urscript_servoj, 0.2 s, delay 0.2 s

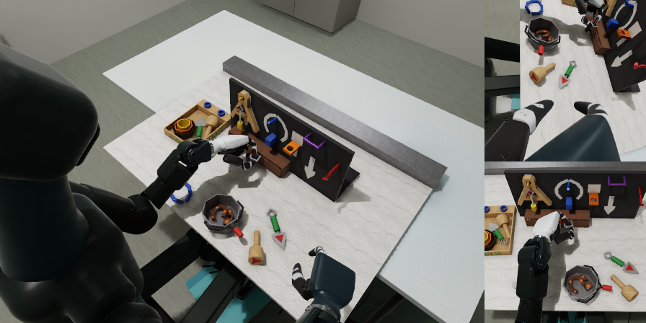R joints -61 -107 81 -35 25 5 -12, 347 -318 231, 36 62 -69, 92 -14 36, 26, tips -6 68 200, 0 112 197, -12 80 139, -35 88 135, -57 99 133. L joints -41 -12 5 5 76 12 -44, 564 13 103, 22 -72 -65, 96 28 2, 5, tips -14 96 188, -7 154 171, 5 111 123, 28 117 119, 51 127 115. Camera 28 -422 942, 47 43 -77, 67 -74 0
servoj([-1.0673, -1.8648, 1.4136, -0.6087, 0.4285, 0.0797, -0.2065]) # right
rq_move(184) # right
set_thumb([-0.006, 0.068, 0.200]) # right
set_index([0.000, 0.112, 0.197]) # right
set_middle([-0.012, 0.080, 0.139]) # right
set_ring([-0.035, 0.088, 0.135]) # right
set_little([-0.057, 0.099, 0.133]) # right
servoj([-0.7184, -0.2121, 0.0908, 0.0794, 1.3342, 0.2147, -0.7754]) # left
rq_move(243) # left
set_thumb([-0.014, 0.096, 0.188]) # left
set_index([-0.007, 0.154, 0.171]) # left
set_middle([0.005, 0.111, 0.123]) # left
set_ring([0.028, 0.117, 0.119]) # left
set_little([0.051, 0.127, 0.115]) # left

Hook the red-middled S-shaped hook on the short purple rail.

servoj([-1.0436, -1.7883, 1.4292, -0.6194, 0.1684, -0.0105, -0.3498]) # right
rq_move(185) # right
set_thumb([-0.006, 0.067, 0.200]) # right
set_index([0.000, 0.113, 0.197]) # right
servoj([-0.7022, -0.0802, 0.0953, -0.0599, 1.0738, 0.0131, -0.9745]) # left
rq_move(255) # left
